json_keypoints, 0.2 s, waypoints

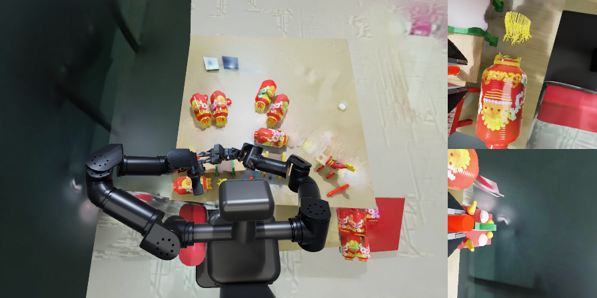R 373 185 178, 0 96 -29, 100 0 0, 19. L 270 186 240, 0 0 -100, -18 98 0, 25. Camera 32 51 1326, 32 0 -95, -3 -100 -1
{"right": {"points": [373.0, 70.2, 213.0, 353.8, 185.0, 178.0, 393.0, 184.9, 178.0]}, "left": {"points": [270.2, 186.1, 360.3, 266.3, 207.9, 240.3, 274.5, 164.1, 240.4]}}

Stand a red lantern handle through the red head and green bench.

{"right": {"points": [374.3, 68.7, 212.3, 364.3, 184.6, 181.4, 384.3, 184.6, 181.4]}, "left": {"points": [270.4, 185.8, 360.4, 266.4, 208.2, 240.4, 274.8, 163.5, 240.4]}}
